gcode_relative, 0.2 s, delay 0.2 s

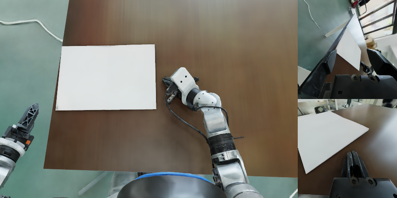R 361 -15 8, 58 68 -45, 76 -65 1, 0. L 225 330 101, 90 -18 -38, 24 -52 82, 71. Camera 90 30 713, 28 1 -96, 3 -100 0

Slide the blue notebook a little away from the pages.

T1 G91 G1 X-0.2 Y11.2 Z0.1 A0.0 B0.1 C1.5 S0.0
T2 G91 G1 X-0.5 Y11.3 Z-32.6 A-2.0 B0.0 C2.1 S65.3
